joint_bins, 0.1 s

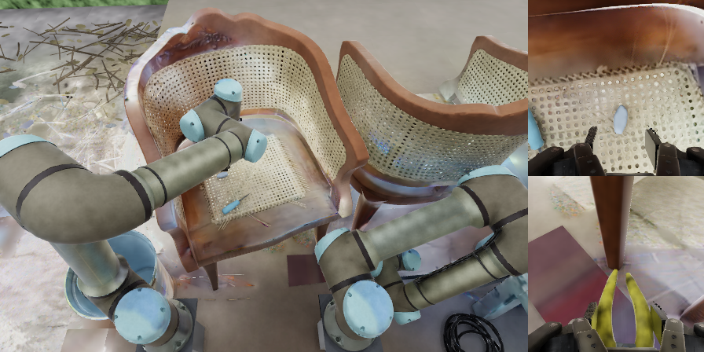R joints 15 -21 145 -192 -63 50, 294 -375 -254, 37 44 -82, 77 -64 0, 58. L joints 54 -80 104 -107 -84 44, 495 109 154, -3 17 -98, 98 17 0, 52. Camera -138 -31 992, 56 0 -83, -2 -100 -2

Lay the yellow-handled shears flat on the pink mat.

128 131 127 126 128 128 54 128 128 130 125 129 132 150
